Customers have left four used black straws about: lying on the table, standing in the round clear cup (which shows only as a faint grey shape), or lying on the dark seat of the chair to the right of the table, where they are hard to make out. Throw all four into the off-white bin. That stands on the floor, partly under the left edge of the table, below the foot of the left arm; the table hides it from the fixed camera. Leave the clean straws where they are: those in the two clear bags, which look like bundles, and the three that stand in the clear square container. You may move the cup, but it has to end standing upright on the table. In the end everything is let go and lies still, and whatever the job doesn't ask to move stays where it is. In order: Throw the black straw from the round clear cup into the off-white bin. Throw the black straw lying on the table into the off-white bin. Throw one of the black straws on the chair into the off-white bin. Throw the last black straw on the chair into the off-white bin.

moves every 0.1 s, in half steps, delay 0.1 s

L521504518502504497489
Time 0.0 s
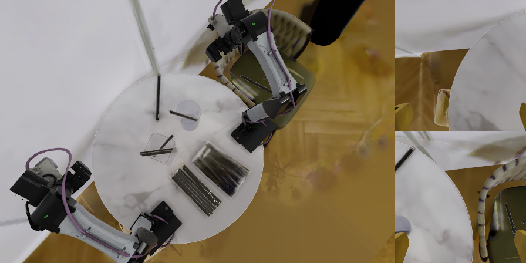C575 R523703390469589532574501568095 L395700265465587535572501570095

L543510539503508492489
L560514554506512489482
L567510557507512488487
L565508553510508487482
L565506553511506488488
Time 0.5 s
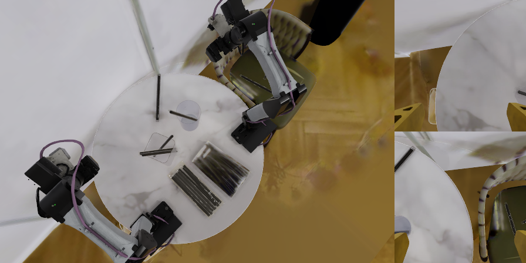C575 R523703390469589532574501568095 L404704274474589538578496563070

L567506554511506488482
L564504558512508487487
L563504559512508487493
L564506562512506487500
L565508563511508486500
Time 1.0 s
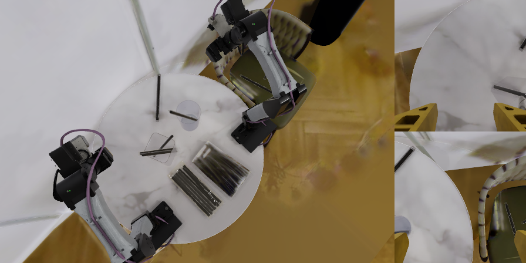C575 R523703390469589532574501568095 L418706284484589543582488556049

L566510566510508483500
L563512566510506483500
L564514568509506484500
L566514569509508484500
L566512569509508484500
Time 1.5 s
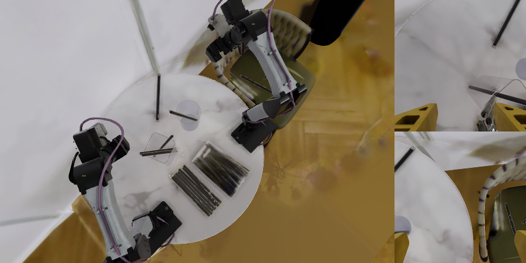C575 R523703390469589532574501568095 L431709296495588547585480548049

L564512568509508484500
L566512569509508484500
L567512567509508484500
L569512568509508484500
L569512568507506483500
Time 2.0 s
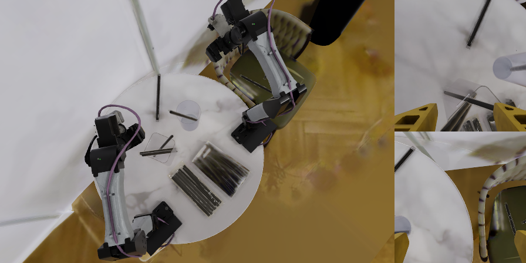C575 R523703390469589532574501568095 L444712307505587550587472541049

L570510570509508484500
L570508570509508484500
L571500572511508486500
L566496569514506485500
L560490564514506488500
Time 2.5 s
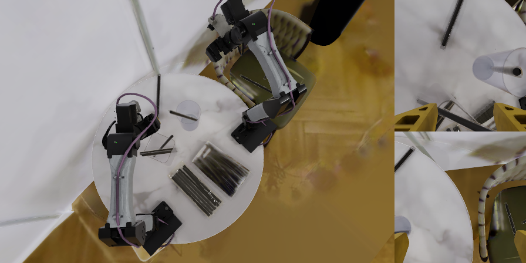C575 R523703390469589532574501568095 L456717317514586549587466536049

L551486555514506488500
L535482543512504491500
L530484537512502491500
L528484533510502493500
L531486533509504492500
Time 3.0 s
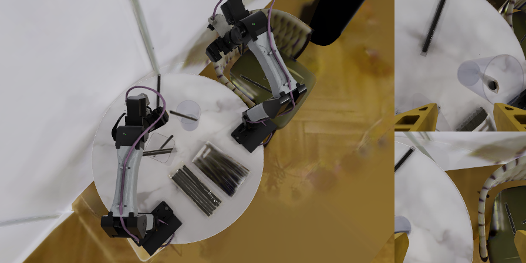C575 R523703390469589532574501568095 L464718325519583552586460532049

L529488531508504493500
L526488529508504493500
L525486526508504493500
L525486526508504493500
L525486526508504493500
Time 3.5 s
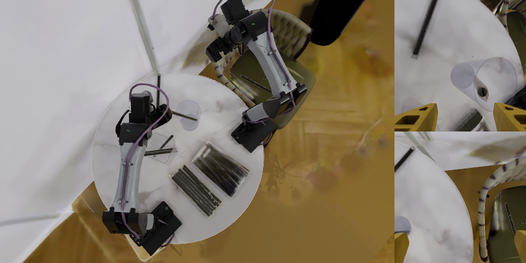C575 R523703390469589532574501568095 L468719328522582552585458530049

L522486524508504496500
L519484519508502496500
L514484515507502498500
L511484516507502498500
L509484514505502496500
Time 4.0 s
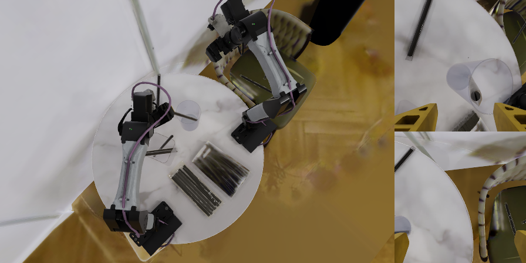C575 R523703390469589532574501568095 L469720329523582553585457529049

L509484514505502496500
L509486512
L508494506
L506500502
hold
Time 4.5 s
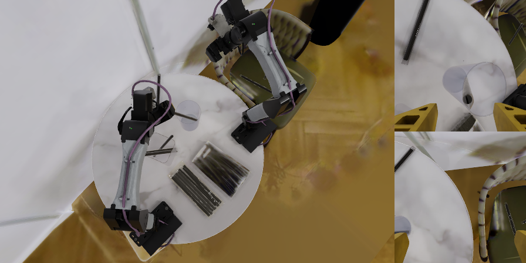C575 R523703390469589532574501568095 L471717331525580554585455528049

hold
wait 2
L510516497503498502500
L518532496508496503500
L525550493508494503500
L522546494512492504500
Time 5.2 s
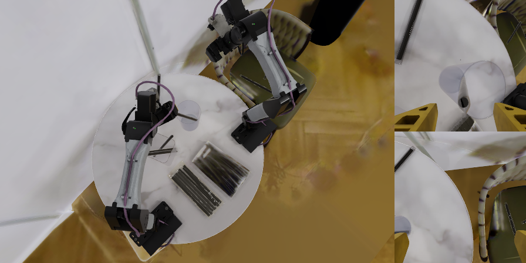C575 R523703390469589532574501568095 L474722331526580554585454527049

L514528511516490505500
L509518524519490504500
L502512531516492502500
L497516528510492503500
L493518520506494505490
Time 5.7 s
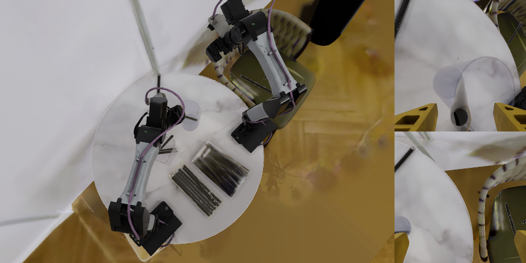C575 R523703390469589532574501568095 L479730333525577558584453526049

L492526511501494506490
L492524504499496504476
L491520498498496506481
L491518496496496505490
L489518494496496505500
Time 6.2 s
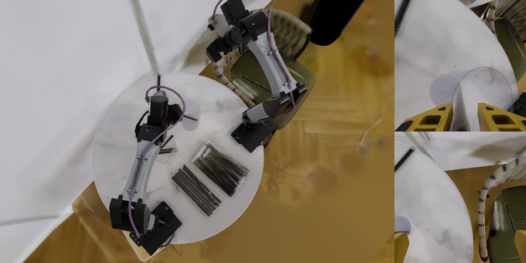C575 R523703390469589532574501568095 L479730335525575561584452525021

L489518494496496505500
L489518494496496505500
L491516496496498505486
L492510497498498503486
L496504499499498502495
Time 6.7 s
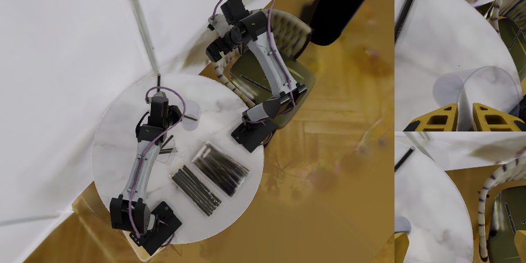C575 R523703390469589532574501568095 L479732335523577560584453527010

L497504498
L497504498
L497504498
L497484498
L498462499
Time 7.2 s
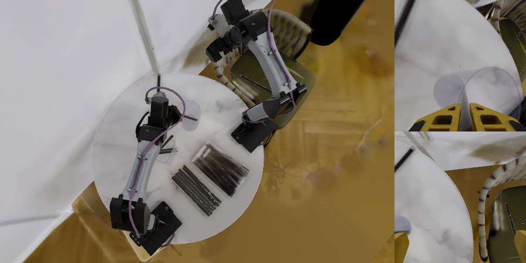C575 R523703390469589532574501568095 L478732335522577560584454527007

L500422497
L500386500
L501404498
L502448491
L499496484493502500500
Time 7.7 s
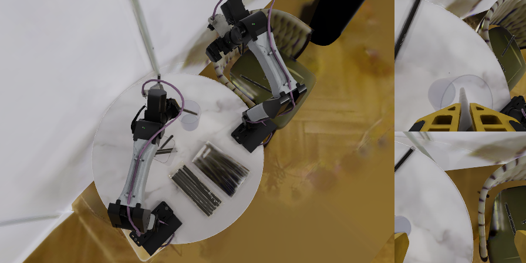C575 R523703390469589532574501568095 L478718337522575563584453527007

L501504486493502500500
L503498492
L504496495
L502494497
L503492500
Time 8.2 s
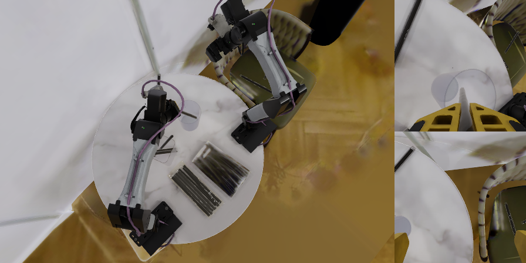C575 R523703390469589532574501568095 L478719335521577560585455529007

L503490502
L503490502
L502490504
L502492504
L503494502
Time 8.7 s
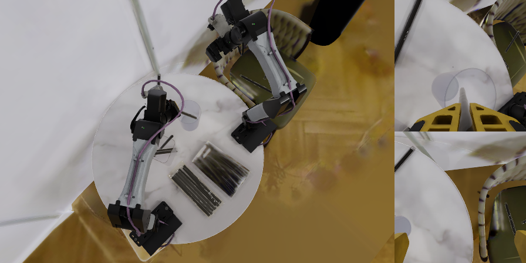C575 R523703390469589532574501568095 L478718335521577560585455529007

hold
hold
hold
L493452490505502504495
L484406478508502509495
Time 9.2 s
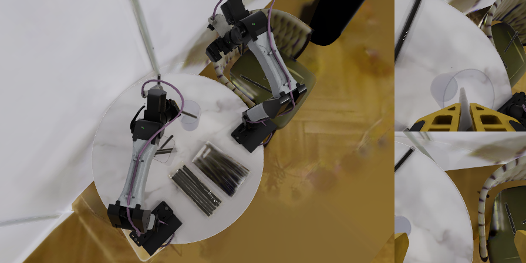C575 R523703390469589532574501568095 L478717335521577560585455528006

L477366468512502511500
L469358457512502514500
L457374443504500518500
L448392436499500519507
L432434434493496522500
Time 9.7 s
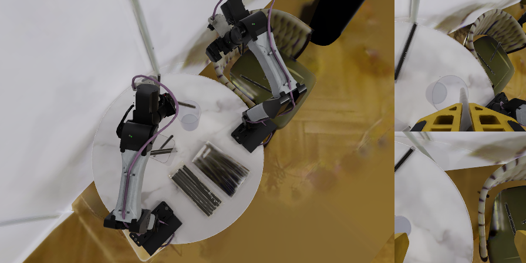C575 R523703390469589532574501568095 L476687331522568570587454518005

L422476435487494525500
L417510434483494527500
L416506433487494528500
L415496430493496530500
L416488425497496530500
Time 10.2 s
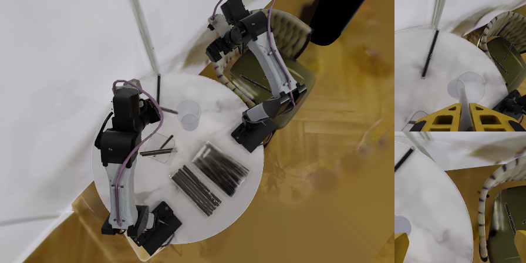C575 R523703390469589532574501568095 L463680322512572568591464521006

L417494421499496532500
L417504424496496532500
L419516428492496534500
L421518432491496533500
L426526432488498533500
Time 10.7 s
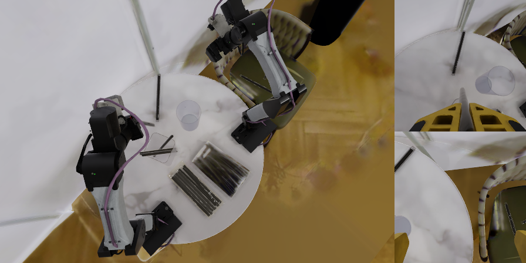C575 R523703390469589532574501568095 L448678309499573568595480523006

L427530431486498532500
L428534429485498531500
L431536429483498530500
L435540430481498529500
L438544429479500529500
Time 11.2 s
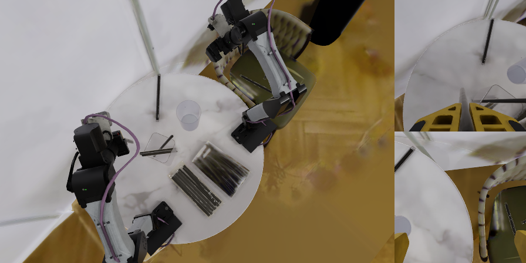C575 R523703390469589532574501568095 L435684297486578561596497526006

L441548429478500526500
L442548430477500525500
L446550432476500522500
L447550434476500522500
L450554433476500519500
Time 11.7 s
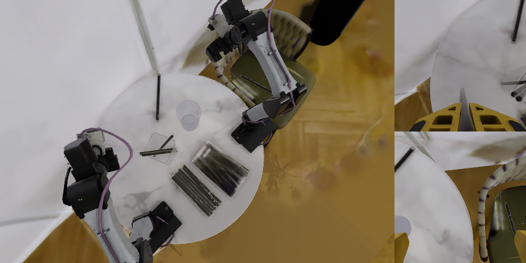C575 R523703390469589532574501568095 L424694285476583550596512526006

L452554434477502518500
L453554435476502515500
L455556437478502513500
L458558439477502511500
L461560439477502511500
